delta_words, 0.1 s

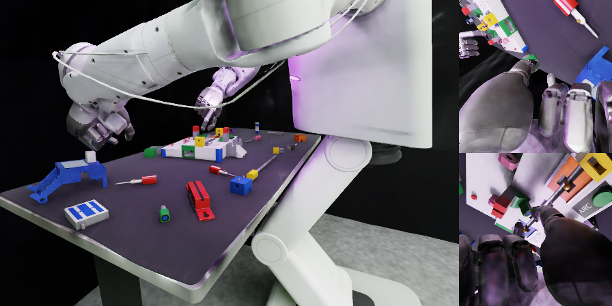R -92 146 910, -29 95 -7, 47 21 86, 25, tips -38 -78 198, -35 -108 196, -18 -75 99, 1 -78 90, 19 -87 80. L -276 124 589, 26 76 59, -96 26 8, 25, tips -43 79 196, -41 112 197, -17 75 101, 3 76 93, 21 82 84. Camera 243, 0 26 97, 100 0 0

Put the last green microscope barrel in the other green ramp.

R right 0 open 2t500499500i500501500 L right 0 tipaway 0 open 2t500500500i500500500
